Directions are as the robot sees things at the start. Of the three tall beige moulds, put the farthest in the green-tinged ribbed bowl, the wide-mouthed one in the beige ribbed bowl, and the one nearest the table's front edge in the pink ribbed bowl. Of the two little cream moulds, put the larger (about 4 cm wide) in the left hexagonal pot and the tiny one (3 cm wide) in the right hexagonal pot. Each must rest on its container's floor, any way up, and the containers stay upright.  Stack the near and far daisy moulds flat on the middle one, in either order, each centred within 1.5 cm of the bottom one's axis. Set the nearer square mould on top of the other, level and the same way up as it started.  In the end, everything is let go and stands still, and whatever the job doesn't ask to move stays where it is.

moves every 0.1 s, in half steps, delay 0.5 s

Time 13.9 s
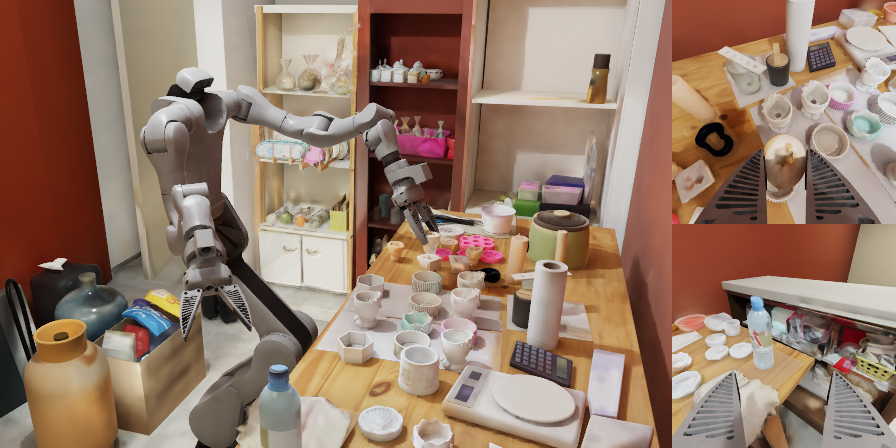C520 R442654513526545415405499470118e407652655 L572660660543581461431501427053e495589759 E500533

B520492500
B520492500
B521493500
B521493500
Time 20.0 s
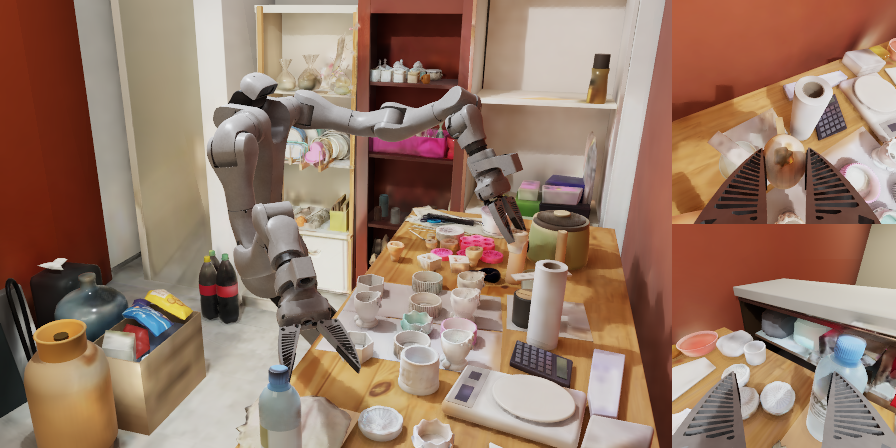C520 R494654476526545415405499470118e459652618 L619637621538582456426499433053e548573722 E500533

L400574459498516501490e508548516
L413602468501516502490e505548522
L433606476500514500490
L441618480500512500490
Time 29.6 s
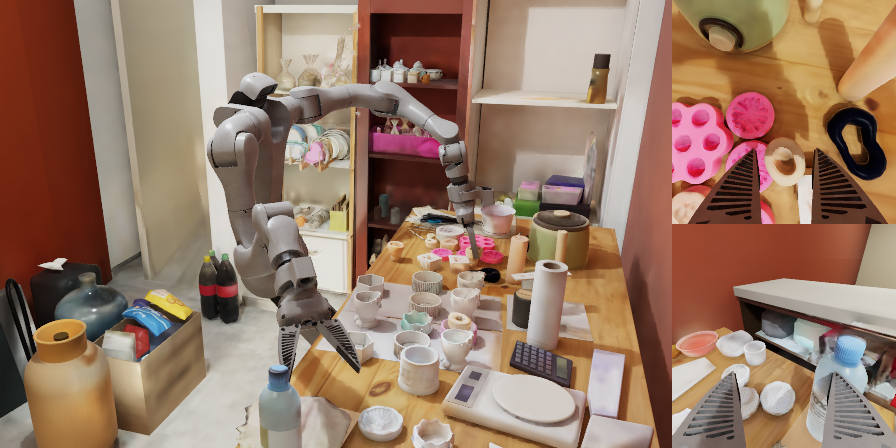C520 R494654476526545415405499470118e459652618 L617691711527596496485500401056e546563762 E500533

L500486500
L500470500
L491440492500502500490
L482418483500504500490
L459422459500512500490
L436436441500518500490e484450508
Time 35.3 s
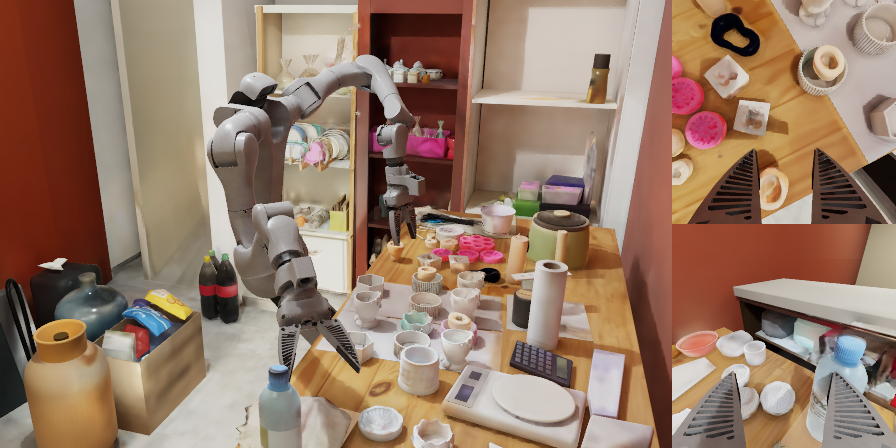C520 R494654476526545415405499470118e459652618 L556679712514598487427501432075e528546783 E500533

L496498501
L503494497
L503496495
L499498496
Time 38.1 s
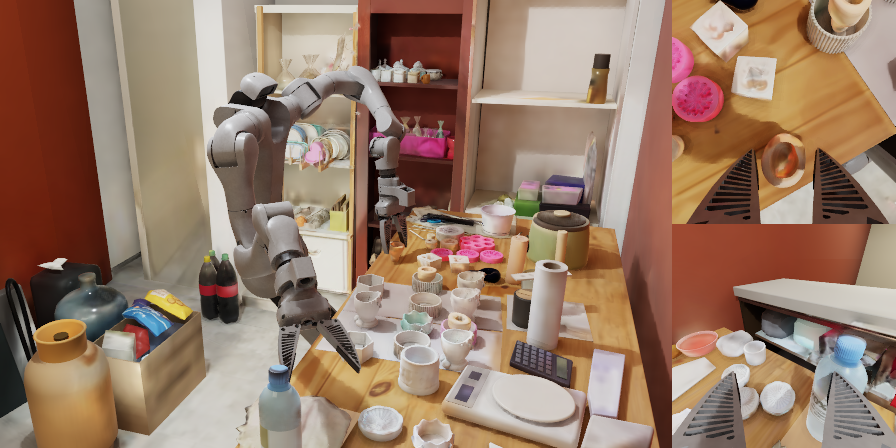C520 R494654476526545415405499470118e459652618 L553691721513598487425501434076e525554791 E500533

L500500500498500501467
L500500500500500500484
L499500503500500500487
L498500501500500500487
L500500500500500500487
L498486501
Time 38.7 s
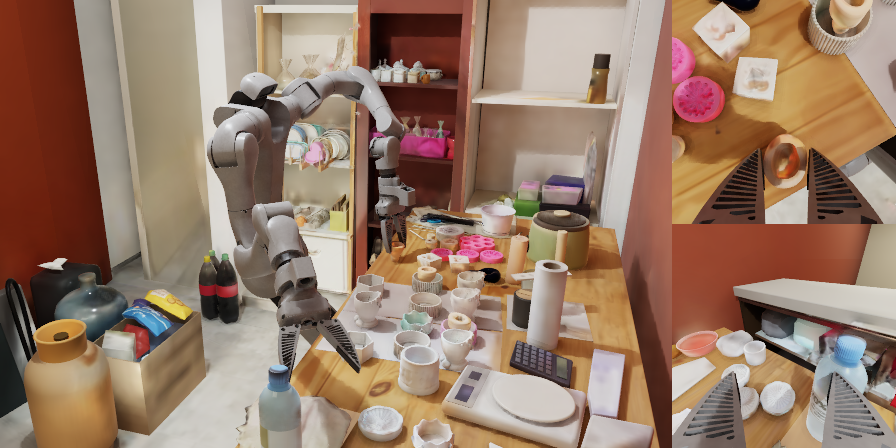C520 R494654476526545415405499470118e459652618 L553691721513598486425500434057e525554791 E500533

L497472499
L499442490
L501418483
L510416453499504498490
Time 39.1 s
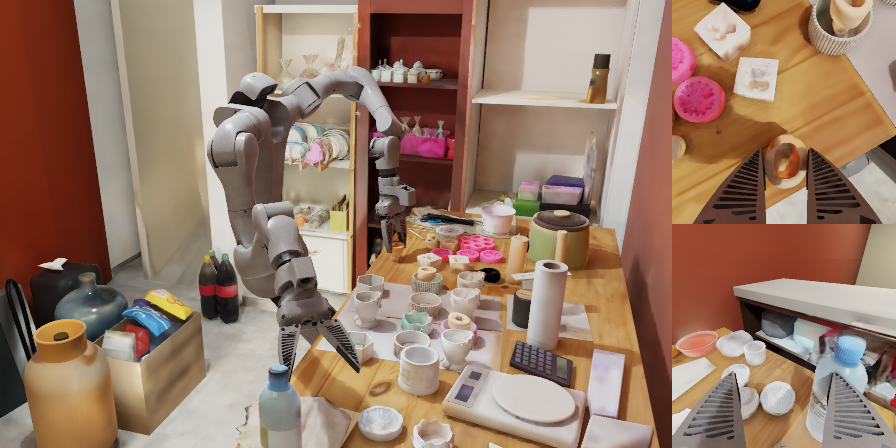C520 R494654476526545415405499470118e459652618 L553691721513598486425500434057e524554791 E500533

L513428426499506498490
L512458403502506499490
L512484391502508499490
L509504381503510501490
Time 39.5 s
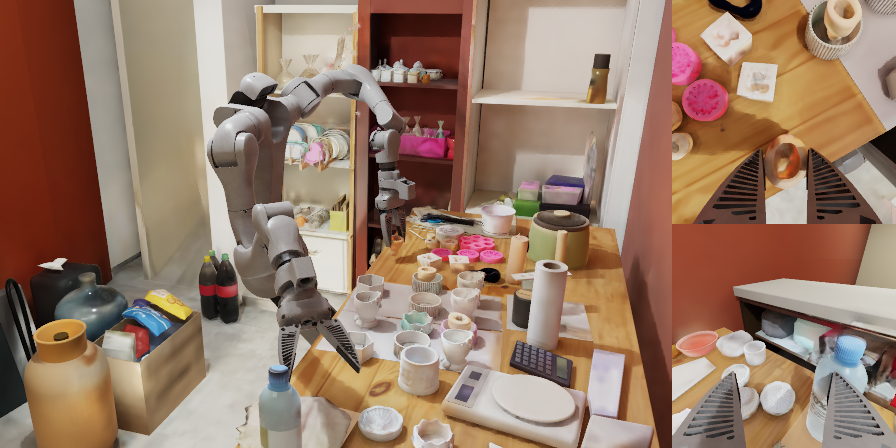C520 R494654476526545415405499470118e459652618 L552681720512598486425500433057e523549789 E500533

L505510376503508501490
L505514376503508501490
L507514375503510501490e535514377
L509512373501510502490e528524379
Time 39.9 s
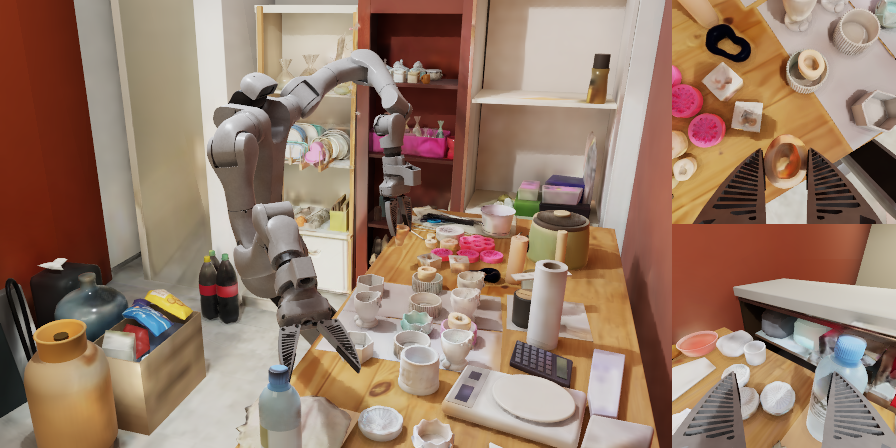C520 R494654476526545415405499470118e459652618 L556670700513598485423500437057e529537774 E500533

L503516377503508503490
L503514377503508501490
L504514379501508502490
L500514399501506502490e499542408
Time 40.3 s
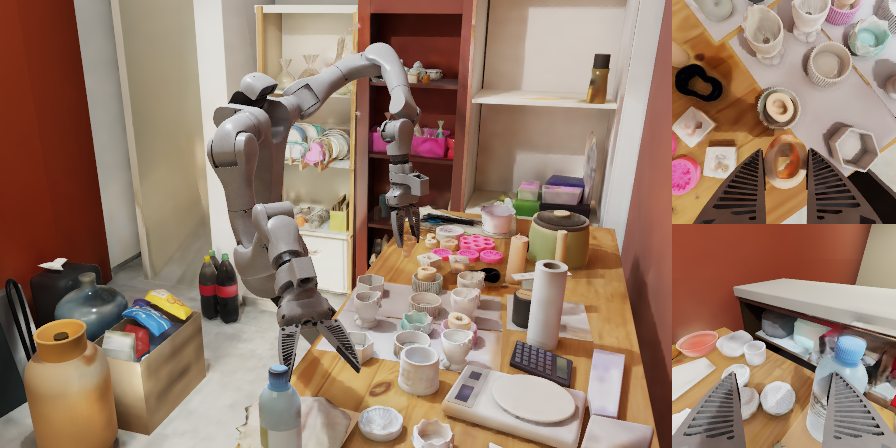C520 R494654476526545415405499470118e459652618 L558670673512598484419501442057e537534748 E500533

L499516414e496542423
L497520446
L497518465
L494510483
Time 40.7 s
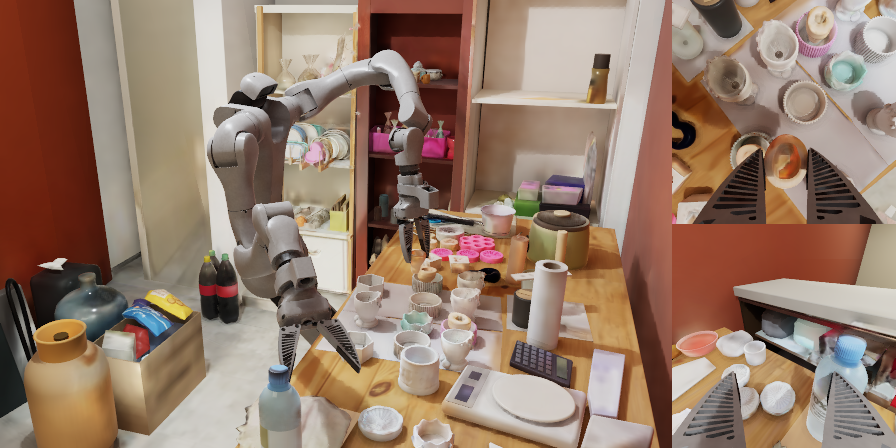C520 R494654476526545415405499470118e459652618 L561672648511598484416501446057e539539725 E500533

L496502493
hold
hold
L497500497
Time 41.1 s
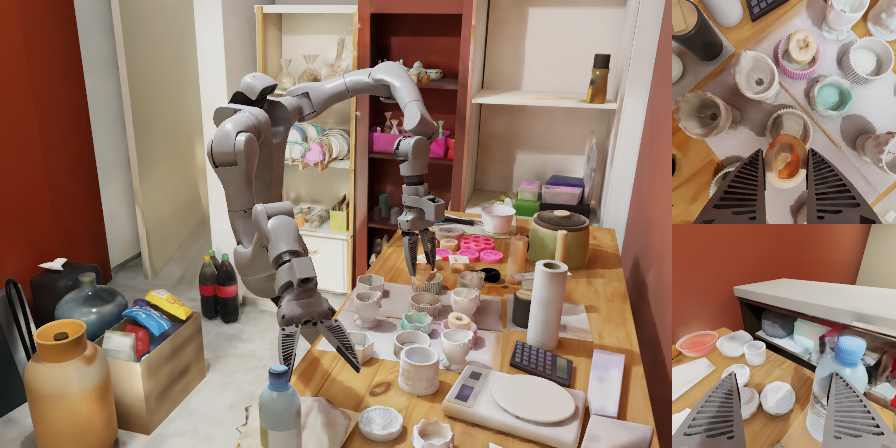C520 R494654476526545415405499470118e459652618 L562675636511598484415501447057e539545713 E500533

L497500497
hold
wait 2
L506506487
L513512475
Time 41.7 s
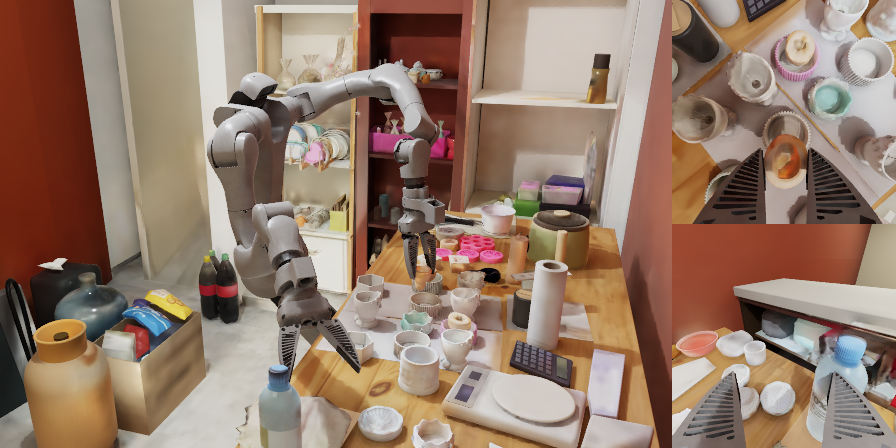C520 R494654476526545415405499470118e459652618 L561675635511598484415501447057e538546711 E500533

L515540474500502500490
L512564479
L504562492
L502548499
L504530501
L505520503
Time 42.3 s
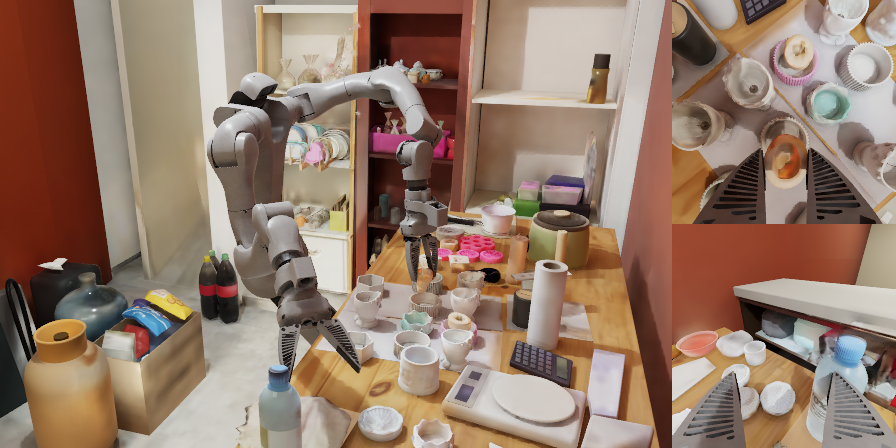C520 R494654476526545415405499470118e459652618 L563678631510598483415500447057e538549708 E500533

L507512502501500497514
L507506502501500497508
L508502504501500497505e506506504
L509502503
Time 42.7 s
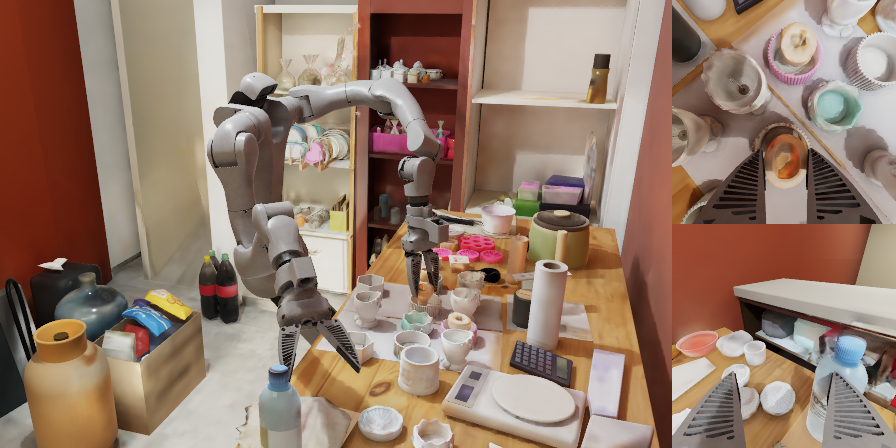C520 R494654476526545415405499470118e459652618 L563687629509598484415499448057e538556704 E500533

L506504504
L508502504
L505502503
hold
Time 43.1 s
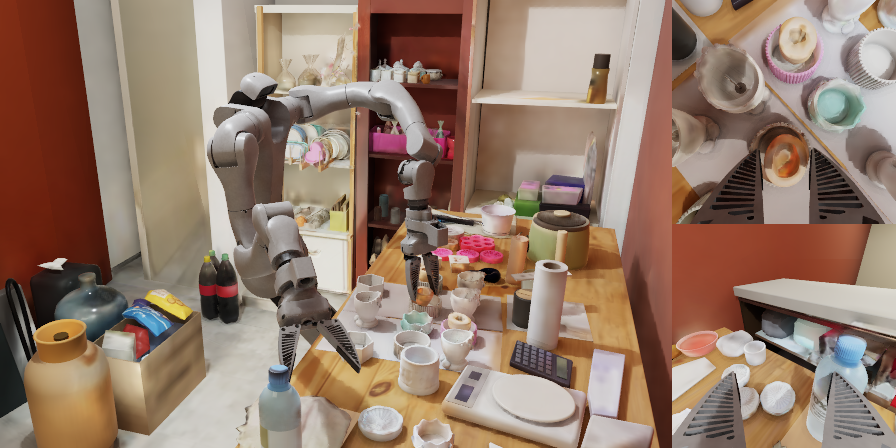C520 R494654476526545415405499470118e459652618 L563688629510598484415500448065e538557704 E500533

hold
hold
hold
hold
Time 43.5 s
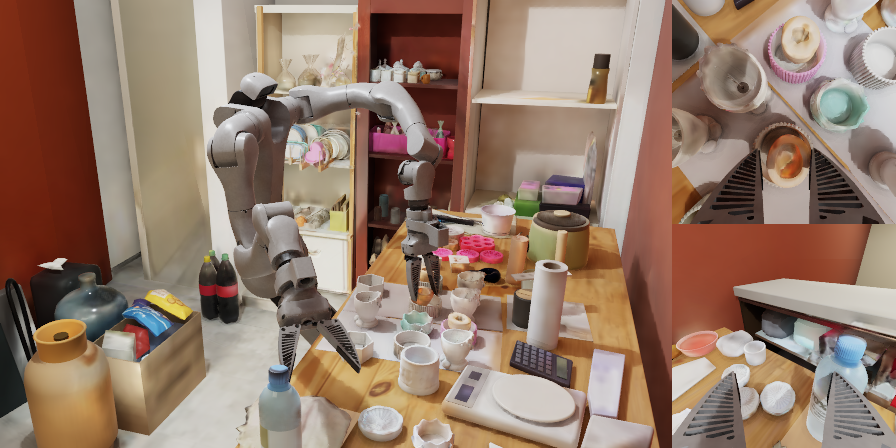C520 R494654476526545415405499470118e459652618 L563689630510598484415500448065e539557704 E500533

hold
L500484500
L500468500
L503444516
L504428532
L514440569501498502500
L522458598503496503500
L528484623503494503500e529484608
L529498632503494503500e528500617
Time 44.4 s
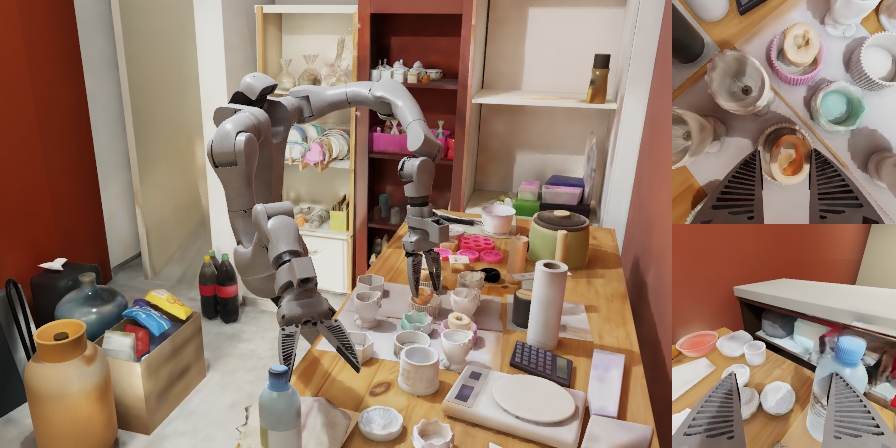C520 R494654476526545415405499470118e459652618 L564683631510598484415501448065e539554708 E500533

L526510635504494505500
L526512635506492504500
L524512635506492504500
L525510633504492505500
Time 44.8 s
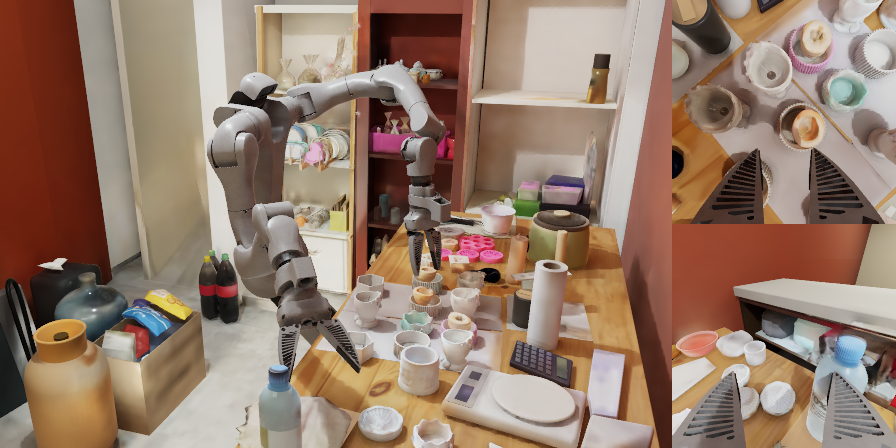C520 R494654476526545415405499470118e459652618 L568675648510599486416501446065e542547722 E500533

L523510634504492507500
L523510634506492506500
L523512634506492504500
L523512634504492505500e481520582
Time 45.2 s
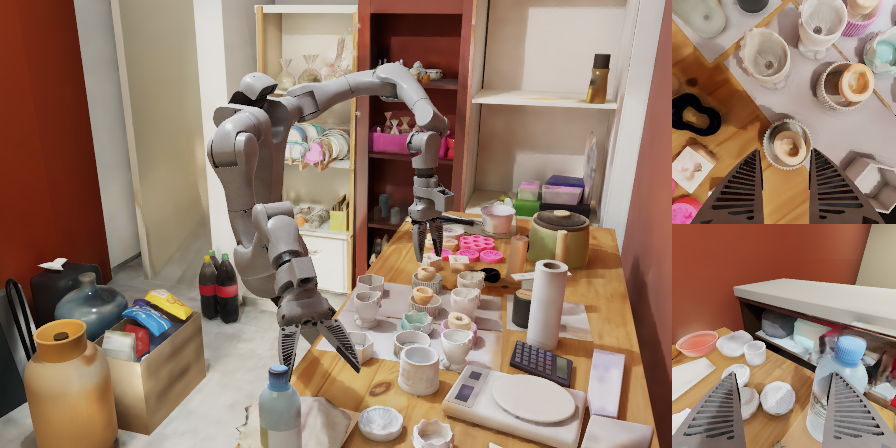C520 R494654476526545415405499470118e459652618 L573677675508599490418501443065e545547743 E500533

L519512633504492507500
L519512633504492507500
L520512630504492505500
L519514627504492505500
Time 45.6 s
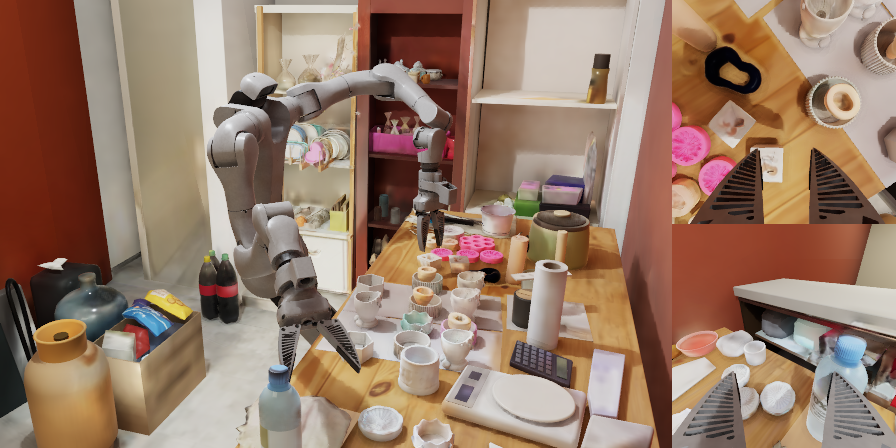C520 R494654476526545415405499470118e459652618 L579679702506600494420501439065e542549760 E500533

L514512607501494504500e476498537
L510508587499494504500e480490523
L521492550
L515496533
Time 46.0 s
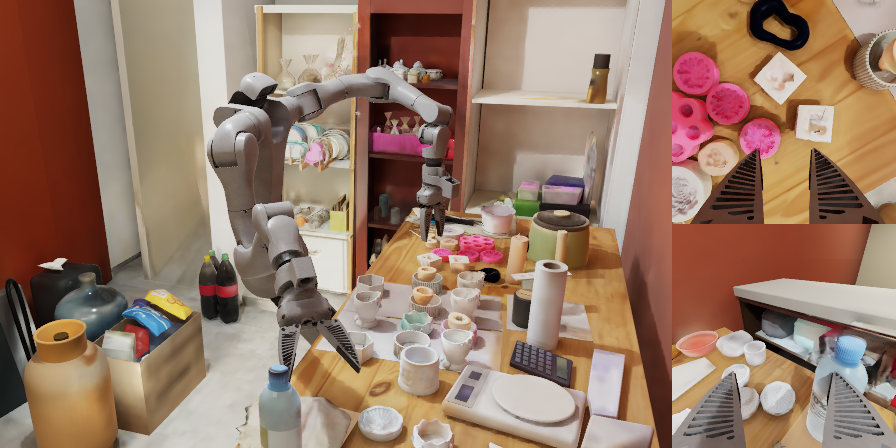C520 R494654476526545415405499470118e459652618 L584682729503600498423501437065e538553773 E500533

L503500516
L502500506e503492495
L500500500e504490492
L503494495
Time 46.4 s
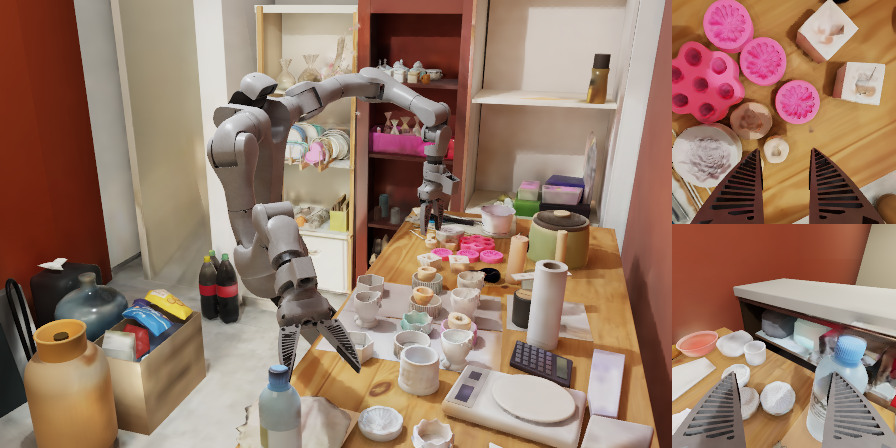C520 R494654476526545415405499470118e459652618 L587684747501600499424500435065e534553780 E500533

L501496497
hold
hold
hold
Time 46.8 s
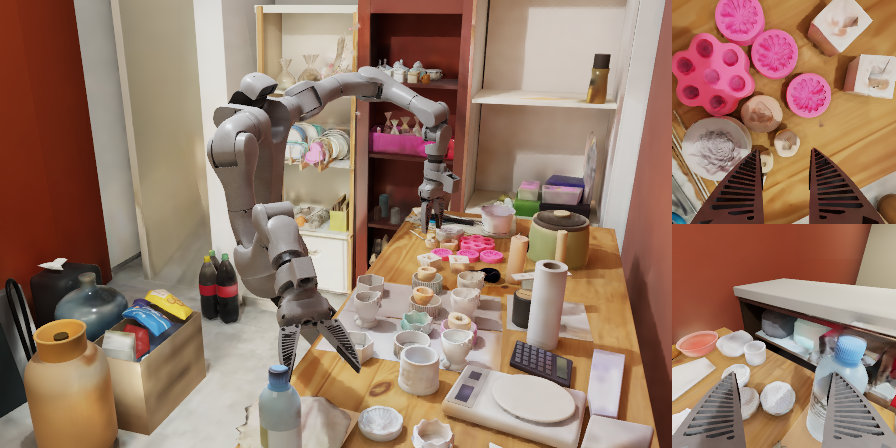C520 R494654476526545415405499470118e459652618 L587684750501600499425500434065e533553781 E500533

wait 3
L496514499
L494526500
L494544502
L494554502e518512479
L496548501e518508477
L511524494
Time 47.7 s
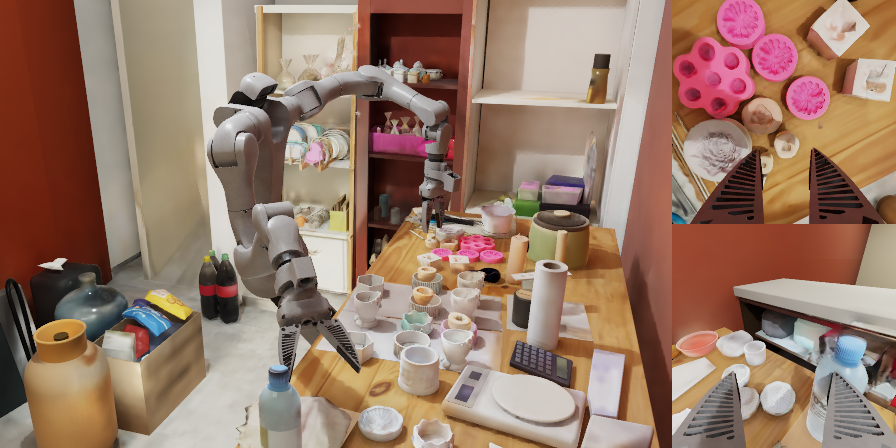C520 R494654476526545415405499470118e459652618 L588684749501600498425500434065e534553780 E500533

L500500500500500500500 B500500500
L500500500500500500500
L506502498
L504506499
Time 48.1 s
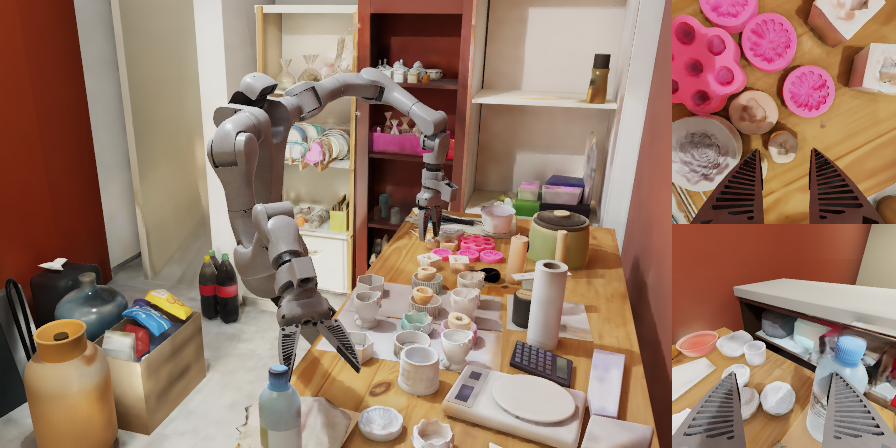C520 R494654476526545415405499470118e459652618 L586692749500600498425499433065e535555779 E500533

hold
hold
hold
L509500497501502497495
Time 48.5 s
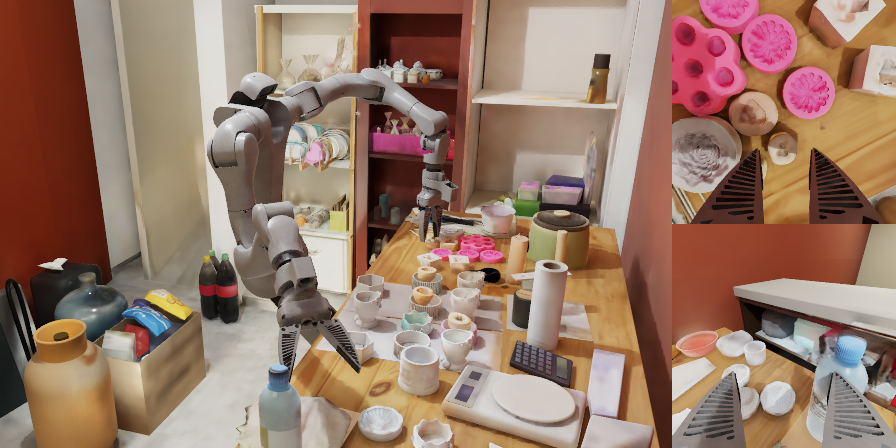C520 R494654476526545415405499470118e459652618 L585693750500600498425499433065e535555779 E500533

L513498496503502497495
L509502497
L504506499
L502510499
L501512497e506492485
L499512498e506490485
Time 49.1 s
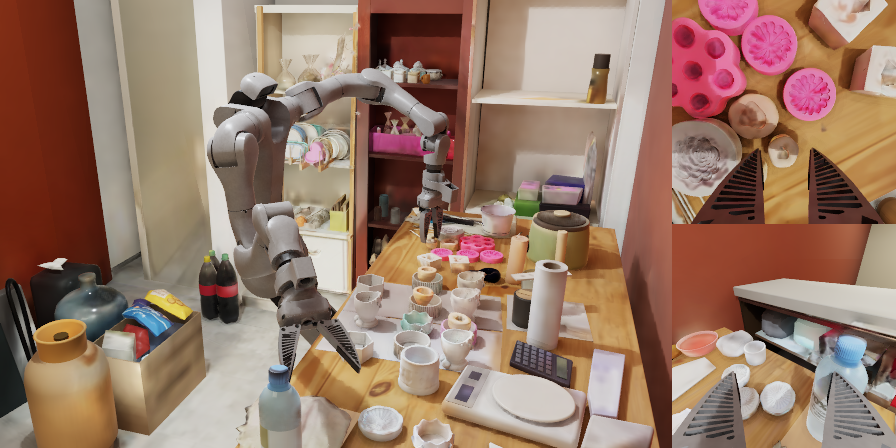C520 R494654476526545415405499470118e459652618 L587693749501600499425500434060e536555779 E500533

L509504497
L506506498
L498506501
L496504501
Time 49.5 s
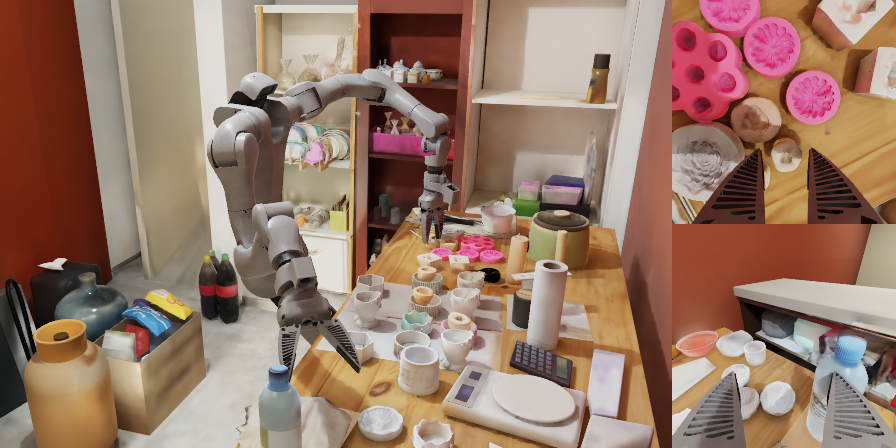C520 R494654476526545415405499470118e459652618 L586696749500600499425500434060e537555777 E500533

hold
hold
hold
hold
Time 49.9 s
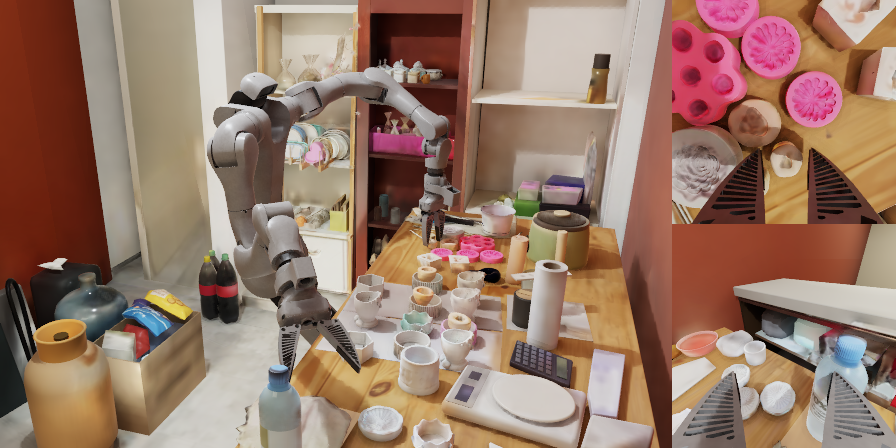C520 R494654476526545415405499470118e459652618 L588696749502600499425501434060e537555775 E500533

hold
L500500500500500500468
L500500500500500500468
L500500500500500500486
L500500500500500500487
L500500500500500500487
L500500500500500500487
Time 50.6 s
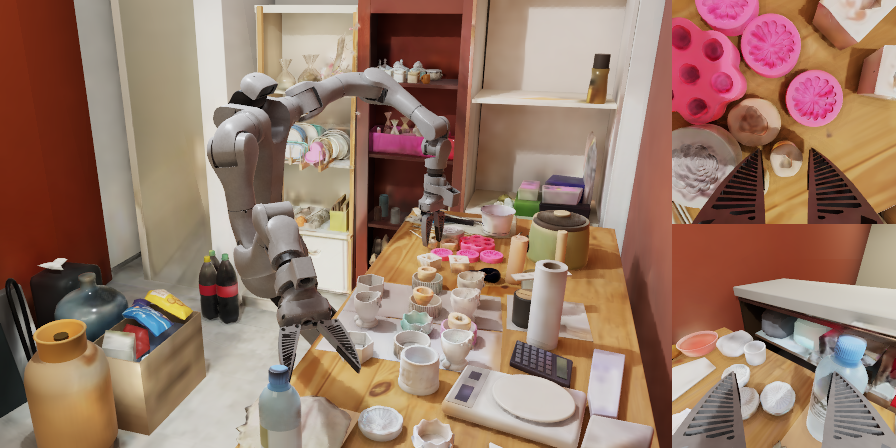C520 R494654476526545415405499470118e459652618 L588696749501600499425501434042e538555775 E500533

L499484498
L499468498
L480452473500504500490
L461444445499506498490
L445454415497516499490
L433468400497524499490e498468482
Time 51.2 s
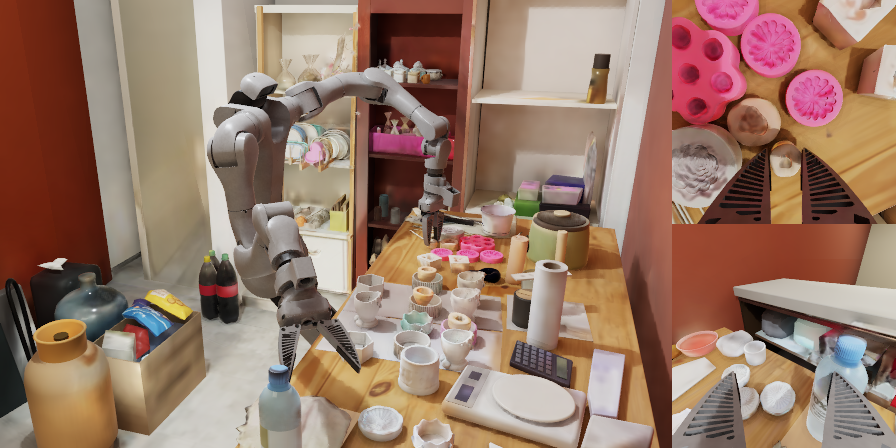C520 R494654476526545415405499470118e459652618 L587696749501600499425501434041e537554776 E500533

L424480392499532498490e506468468
L429484388499536496490
L424488386497540497490
L421490389495542497490
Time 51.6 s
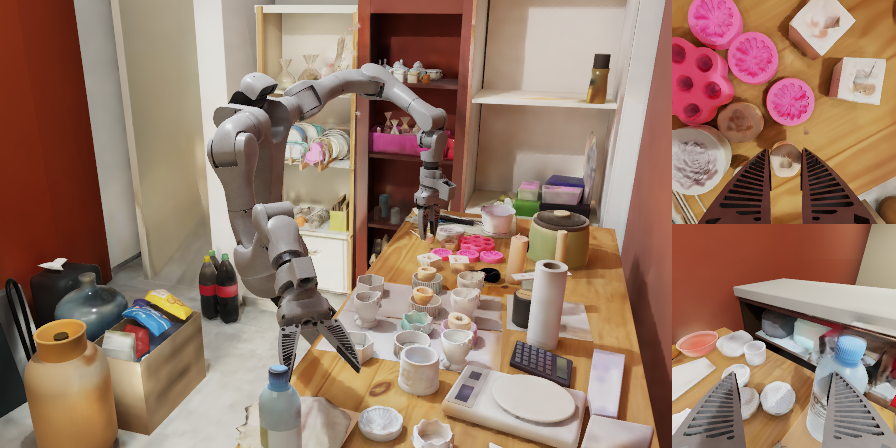C520 R494654476526545415405499470118e459652618 L580687739502600498422500438041e535549776 E500533

L419492390496542499490
L419492390497542499490
L417494390497542499490
L416494393498542501490
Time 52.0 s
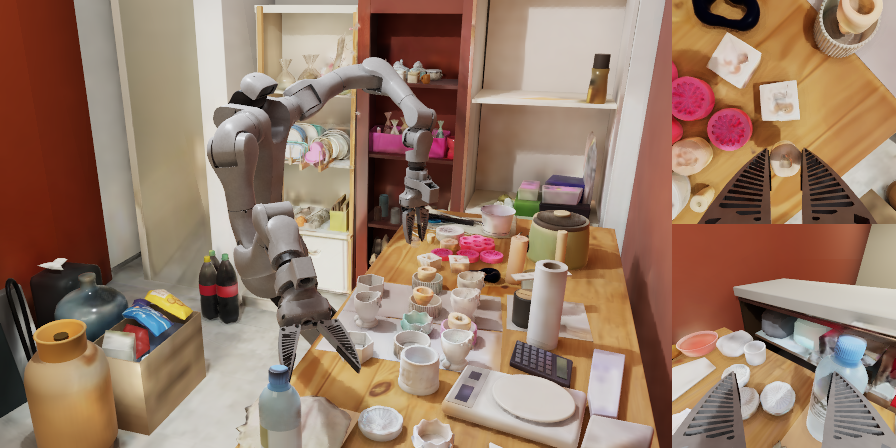C520 R494654476526545415405499470118e459652618 L565683716503600496409501458041e537544769 E500533

L419496394498536501490
L419496396498532501490
L433496411498526501490
L446498425500520500490e501510428
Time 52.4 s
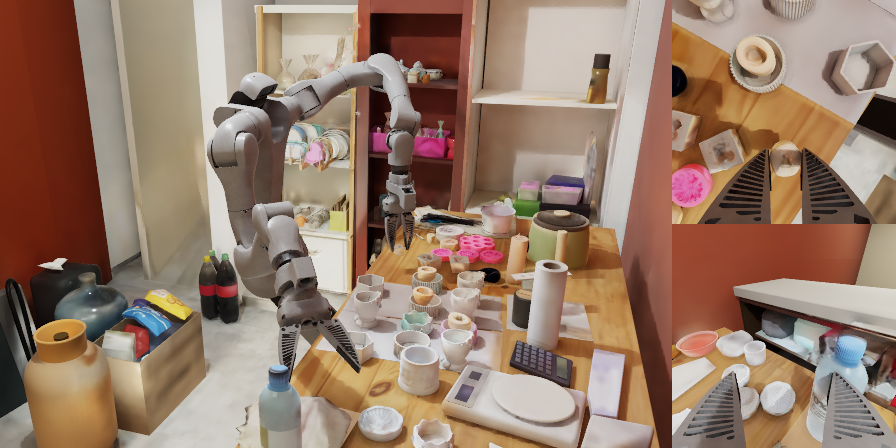C520 R494654476526545415405499470118e459652618 L549681693502600492401501486041e540541755 E500533

L464498449500512500490e503512451
L474502471501506502490
L489500485
L499500492
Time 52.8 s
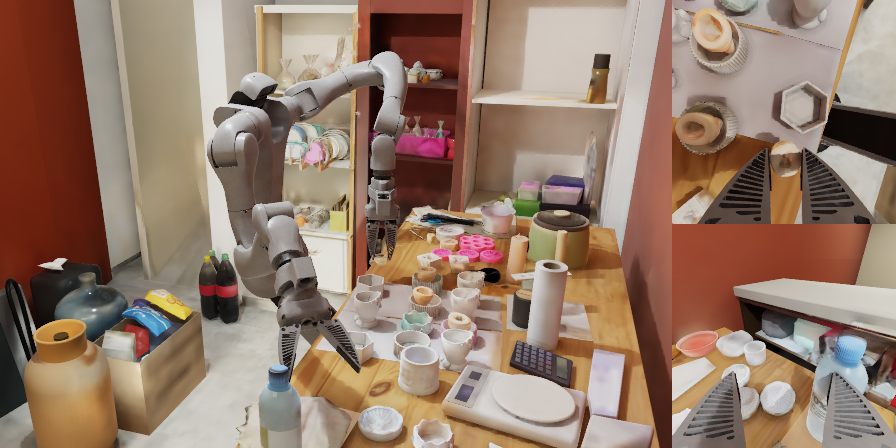C520 R494654476526545415405499470118e459652618 L534680673500600490400501509041e541539738 E500533

L503498495
L501498496
L501498496
hold
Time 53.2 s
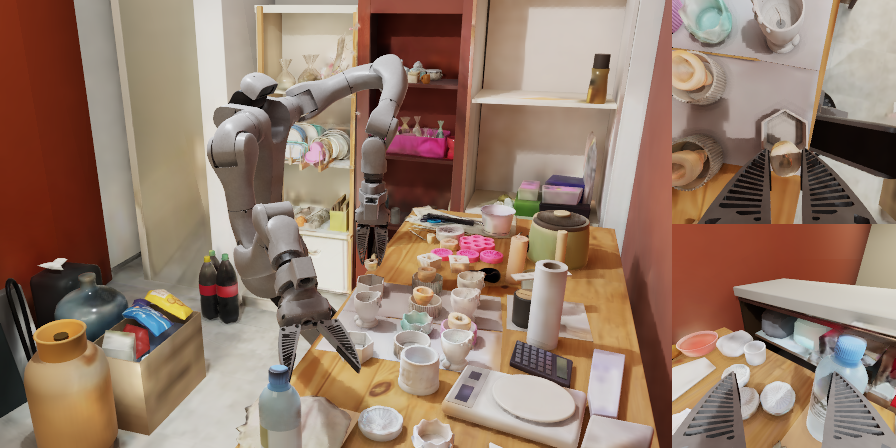C520 R494654476526545415405499470118e459652618 L528680665499600490401500514041e541540730 E500533

hold
hold
hold
hold
L498508488
